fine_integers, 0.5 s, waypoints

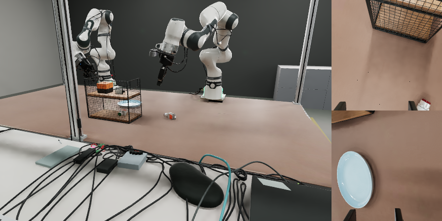R 379 -337 200, 2 65 -76, -2 -76 -65, 45. L 641 322 243, 6 -29 -95, -97 -26 2, 68. Camera 1808 819 468, -89 -35 -29, -36 93 0
37871,-33691,19964,-24315,393,-164,4473,64099,32239,24306,23208,-17744,3360,6813

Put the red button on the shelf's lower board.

37867,-33689,19961,-24316,393,-162,4461,55880,42584,10148,15562,-18167,7129,6822
